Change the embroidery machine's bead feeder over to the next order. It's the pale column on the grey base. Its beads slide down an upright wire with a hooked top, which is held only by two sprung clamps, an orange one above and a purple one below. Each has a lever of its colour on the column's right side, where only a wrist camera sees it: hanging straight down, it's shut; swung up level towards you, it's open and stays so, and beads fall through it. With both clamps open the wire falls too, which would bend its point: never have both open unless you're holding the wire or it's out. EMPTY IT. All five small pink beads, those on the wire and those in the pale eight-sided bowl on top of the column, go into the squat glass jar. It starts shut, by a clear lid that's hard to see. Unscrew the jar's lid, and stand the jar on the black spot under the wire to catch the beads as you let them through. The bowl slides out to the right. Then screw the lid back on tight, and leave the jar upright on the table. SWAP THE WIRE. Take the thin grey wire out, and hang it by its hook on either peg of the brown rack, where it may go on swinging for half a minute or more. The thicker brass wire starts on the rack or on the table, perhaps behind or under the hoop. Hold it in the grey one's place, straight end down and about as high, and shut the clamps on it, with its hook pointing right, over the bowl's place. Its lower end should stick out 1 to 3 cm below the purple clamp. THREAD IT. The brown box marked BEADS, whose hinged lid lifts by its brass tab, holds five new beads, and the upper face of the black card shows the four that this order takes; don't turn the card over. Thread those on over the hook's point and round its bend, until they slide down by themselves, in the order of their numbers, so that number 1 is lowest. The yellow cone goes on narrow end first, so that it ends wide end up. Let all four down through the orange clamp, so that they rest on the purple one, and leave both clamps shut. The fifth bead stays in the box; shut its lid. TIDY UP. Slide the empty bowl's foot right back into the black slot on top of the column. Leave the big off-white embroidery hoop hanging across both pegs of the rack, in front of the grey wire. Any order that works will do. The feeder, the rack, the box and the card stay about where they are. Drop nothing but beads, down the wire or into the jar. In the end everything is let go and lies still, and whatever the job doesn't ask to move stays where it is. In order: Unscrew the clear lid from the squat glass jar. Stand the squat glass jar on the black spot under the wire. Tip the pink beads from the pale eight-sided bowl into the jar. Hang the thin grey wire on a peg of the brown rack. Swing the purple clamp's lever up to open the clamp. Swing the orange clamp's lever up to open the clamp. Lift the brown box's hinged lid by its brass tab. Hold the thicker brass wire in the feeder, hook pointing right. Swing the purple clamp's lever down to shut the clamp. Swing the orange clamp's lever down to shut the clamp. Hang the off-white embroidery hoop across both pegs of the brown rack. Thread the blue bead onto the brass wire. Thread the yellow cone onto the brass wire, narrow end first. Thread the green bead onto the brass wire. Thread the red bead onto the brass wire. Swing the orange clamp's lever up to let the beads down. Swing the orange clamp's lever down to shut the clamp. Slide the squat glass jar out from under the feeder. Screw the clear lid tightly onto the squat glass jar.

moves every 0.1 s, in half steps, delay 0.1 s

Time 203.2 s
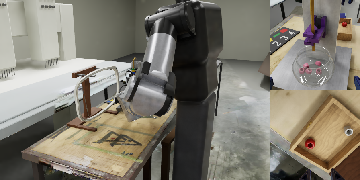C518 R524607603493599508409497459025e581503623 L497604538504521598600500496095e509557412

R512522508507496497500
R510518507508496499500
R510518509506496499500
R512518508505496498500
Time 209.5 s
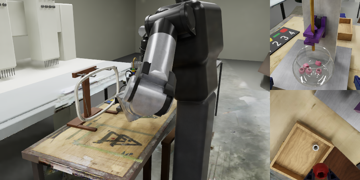C518 R514596591498599484405493470016e574502623 L497604538504521598600500496095e509557412

R448442477465514500500
R452448486465516500500
R457452491465516500500
R465458491465516500500
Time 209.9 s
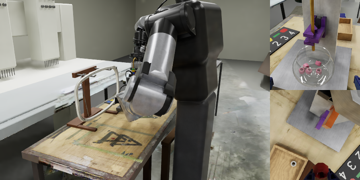C518 R504584585496591459402488482016e572501622 L497604538504521598600500496095e509557412

R473460492465516500500
R480460494465514500500
R482460495465514500500
R486462493465514500500
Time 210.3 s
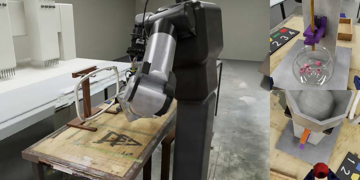C518 R499575583491577437401485496016e572504623 L497604538504521598600500496095e509557412

R489464494465514500500
R492468492465514500500
R494470492463514501500
R499474487462512499500
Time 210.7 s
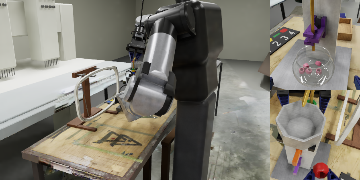C518 R497566581483558421402485509016e573508623 L497604538504521598600500496095e509557412

R501476487464512498500
R505482482464512498500
R508486479463512501500
R511494475462512499500
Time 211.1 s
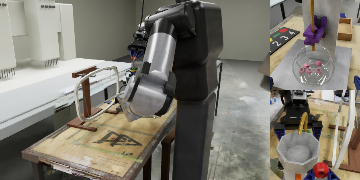C518 R498560577476535409403489521016e576513623 L497604538504521598600500496095e509557412

R514496472464512498500e522526499
R514502472469510499500e519522498
R514510478477506497500
R512510482484504498500
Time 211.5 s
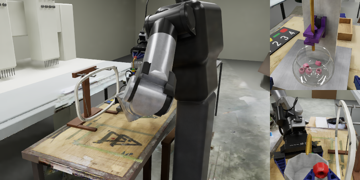C518 R500559572469513406405495531016e580519623 L497604538504521598600500496095e509557412

R508506483487504499500
R505504487489504500500
R505506487491502500500
R505506487488502499500
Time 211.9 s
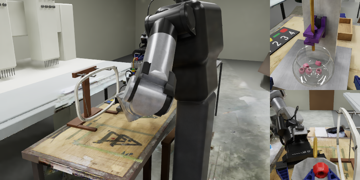C518 R502560569467504406406498533016e582522623 L497604538504521598600500496095e509557412

R505506487488504499500
R507506490493502499500
R502502495
hold
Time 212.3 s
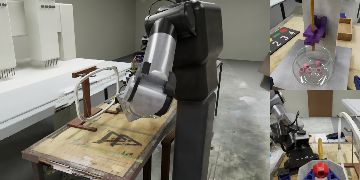C518 R503561568465499406406501535016e583524622 L497604538504521598600500496095e509557412

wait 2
R498500495493500503500
R496498491487500506500
R494498487483500505500
R492492486479500507500
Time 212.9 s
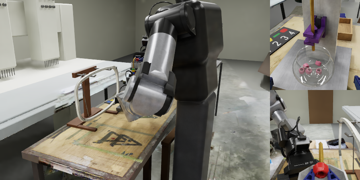C518 R502560566466492406406500534016e582527621 L497604538504521598600500496095e509557412

R494494487483500505500
R495496489489502505500
R494494487495502502500
R495492483
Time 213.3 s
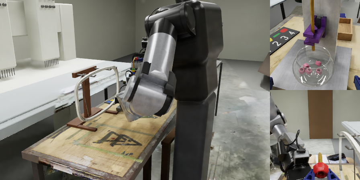C518 R501558563466481408406500535016e580532620 L497604538504521598600500496095e509557412

R495490483502500499500
R496492486505500498500
R496494491517500495500
R498498495526498490500
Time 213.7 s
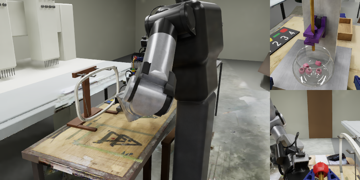C518 R500557560465484408406501535016e581530620 L497604538504521598600500496095e509557412

R500498496528498490500
R501498493528500490500
R501500493528500490500
R499500494528498490500
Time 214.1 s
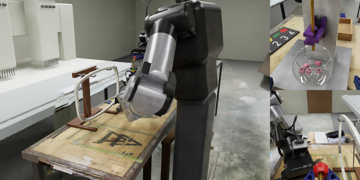C518 R499557559465506407406501535016e584519623 L497604538504521598600500496095e509557412

R499500494528498490500
R500498496529500491500
R500500496529500491500
R499500494528500490500
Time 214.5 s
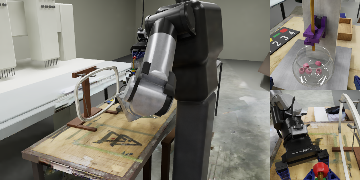C518 R499557558466527410406501535016e584509624 L497604538504521598600500496095e509557412

R499500494526498490500
R500500496527498492500
R498500496529500491500
R498500496528500490500
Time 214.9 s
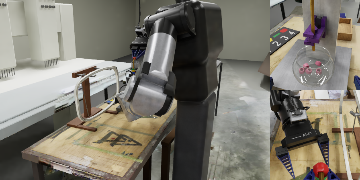C518 R499557557470547417406501535016e583501623 L497604538504521598600500496095e509557412

R498500496528498490500
R498500495529498491500
R499502494529498491500
R499502494526498490500
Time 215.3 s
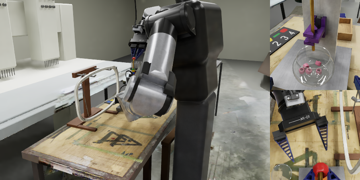C518 R498558557474566429407501536016e579495622 L497604538504521598600500496095e509557412

R500500496519498494500
R500500496514498496500
R499500498507500497500
hold
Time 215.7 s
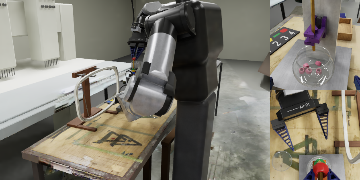C518 R498558556478575438407501536016e575491621 L497604538504521598600500496095e509557412

hold
hold
R499498498500500500514
R499498498501500502508
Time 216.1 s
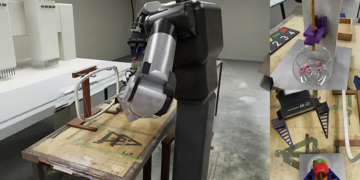C518 R498558556478576439407502536018e574491621 L497604538504521598600500496095e509557412

hold
hold
R501494506
R501488508
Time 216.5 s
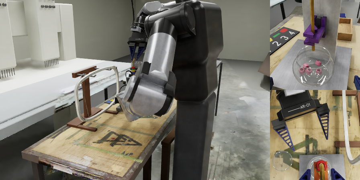C518 R498558556478576439406501535025e575491621 L497604538504521598600500496095e509557412

R505474515
R505462522
R508462538496502502500
R511468550491502504500
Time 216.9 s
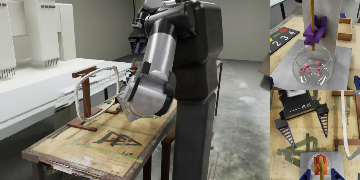C518 R500552559478576438406501535025e578490621 L497604538504521598600500496095e509557412

R512502561485508506500
R510528561482510508500
R513542564481510506500
R507528541488508503500
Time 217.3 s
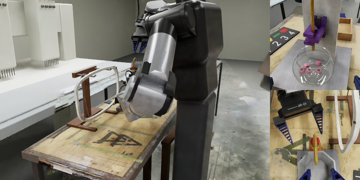C518 R502553570471567431407499538025e587492621 L497604538504521598600500496095e509557412

R504536533488508503500
R505548535482506508500
R509562549479512507500
R505568537481512506500
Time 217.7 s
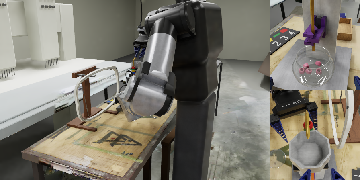C518 R503560577465557426409499542025e590497622 L497604538504521598600500496095e509557412

R503574523481510506500
R503574516481508506500
R503548512488506503500
R504542509490504502500
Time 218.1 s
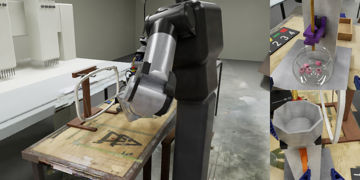C518 R503573582457545422412499547025e589505623 L497604538504521598600500496095e509557412

R501540508489504505500
R504546509488504503500
R501536508491504504500
R501528506495504502500
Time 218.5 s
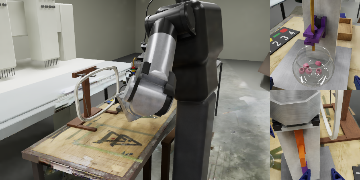C518 R503581583454537420413500550025e588512623 L497604538504521598600500496095e509557412

R502522505495502502500
R502512504
R502512504
R501512502498502501500
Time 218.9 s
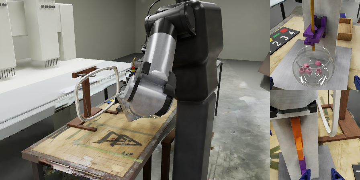C518 R503584584452534419414500551025e587517623 L497604538504521598600500496095e509557412

R501516502496502502500
R502516504495502502500
R502514504
R501510502
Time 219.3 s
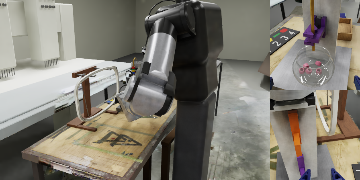C518 R503587585451532419414500552025e586519623 L497604538504521598600500496095e509557412

hold
hold
hold
R487510475500500500476
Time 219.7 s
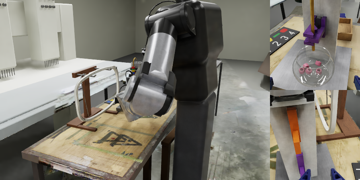C518 R503588585451532419414500552025e586520623 L497604538504521598600500496095e509557412

R474518450500500500476
R482512455497498499488
R490504458
R488502448
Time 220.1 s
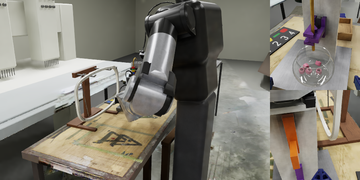C518 R499590578451531419415500552000e584522622 L497604538504521598600500496095e509557412

R506500454
R526500475
R533504490
R534502483
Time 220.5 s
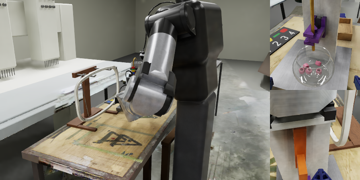C518 R500590572450532419415500553000e586521623 L497604538504521598600500496095e509557412

R540496478
R545490473
R544476472
R541466473
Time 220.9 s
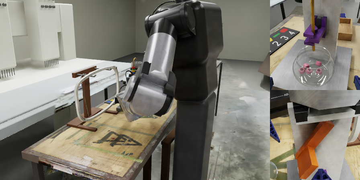C518 R507589570450532420415500553000e591518623 L497604538504521598600500496095e509557412

R531460477
R522458481
R514480498
R508502512
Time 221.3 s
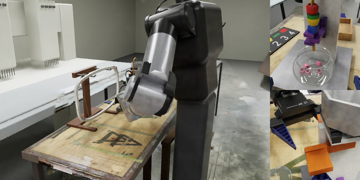C518 R513583567451531419414501552000e596512622 L497604538504521598600500496095e509557412

R504512518
R505508515
R506504515
R506502515
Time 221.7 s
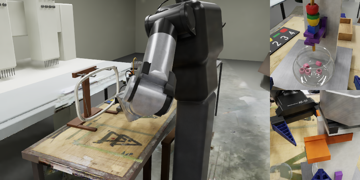C518 R514584570451531418414501551000e596512622 L497604538504521598600500496095e509557412

R506502515
R505504517
R505504515
R504502509
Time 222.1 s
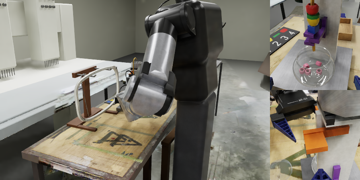C518 R515584573451531418414501551000e597512622 L497604538504521598600500496095e509557412

hold
hold
hold
R503478501
R505456498500502500500
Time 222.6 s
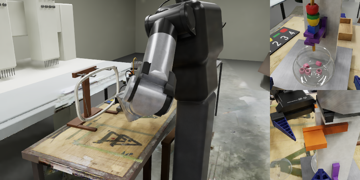C518 R515584573451531418414501552000e597511622 L497604538504521598600500496095e509557412

R498444481
R494448468500502500500
R492480462
R490512463
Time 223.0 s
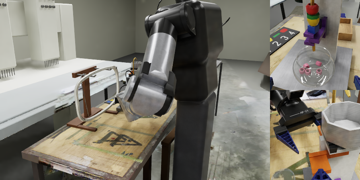C518 R515575570450531419415501553000e600505621 L497604538504521598600500496095e509557412

R494536476
R499544492
R500532500
R500528509
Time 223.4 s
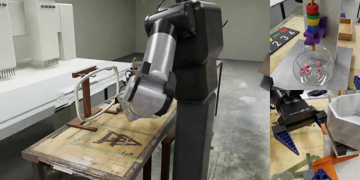C518 R514580566450531419415501553000e598510622 L497604538504521598600500496095e509557412

R498530514
R498528514
R504512514
R508502514
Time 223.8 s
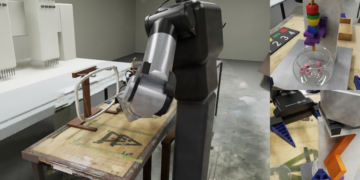C518 R513585568450531419415501553000e597513622 L497604538504521598600500496095e509557412

R509500516
R506500515
R506500515
R506500515
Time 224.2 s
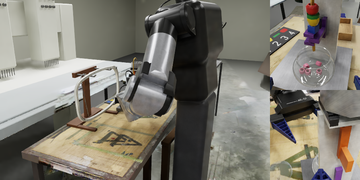C518 R515585571450531419415501553000e597512622 L497604538504521598600500496095e509557412

R506500513
R503500507
hold
hold
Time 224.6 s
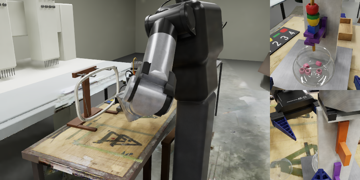C518 R516585573450531419415501553000e597512622 L497604538504521598600500496095e509557412

hold
R494502511506498499524
R489504520511496500524
R478510540521492497517
R472516554529490496500
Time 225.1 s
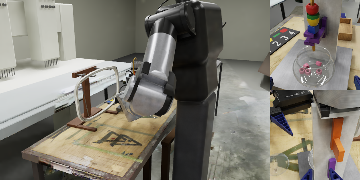C518 R515586576452536420414498551022e596511622 L497604538504521598600500496095e509557412

R464514562531488497500
R467516563531488497500
R475510542522492499500
R474510540521492497500
